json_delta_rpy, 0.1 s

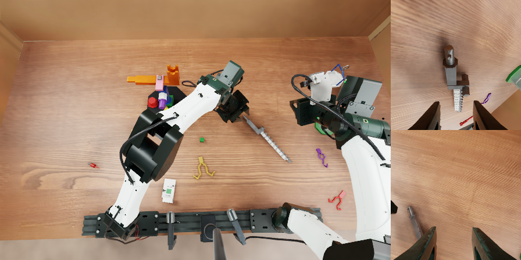R 342 -286 197, 64 16 -75, 24 -97 -1, 30. L 355 -148 73, -9 -62 -78, 52 -70 49, 28. Camera 61 25 785, 32 0 -95, -2 -100 -1

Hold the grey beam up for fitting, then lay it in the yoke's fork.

{"left": {"position": {"x": 0.7, "y": -3.1, "z": -3.5}, "grip": 0.29}}
